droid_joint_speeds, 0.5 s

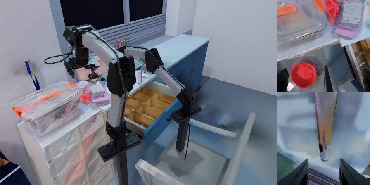R joints 18 149 143 -77 -13 85, 487 -31 58, 4 24 -97, -91 -40 -14, 43. L joints 14 77 97 -84 7 11, 271 276 308, 45 -1 -89, 1 -100 2, 98. Camera -552 489 702, 70 -47 -54, -56 -83 0

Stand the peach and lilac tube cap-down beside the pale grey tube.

[0.01, 0.03, -0.17, 0.19, 0.00, 0.01, 0.55, 0.00, 0.00, 0.00, 0.00, 0.00, 0.00, 0.00]
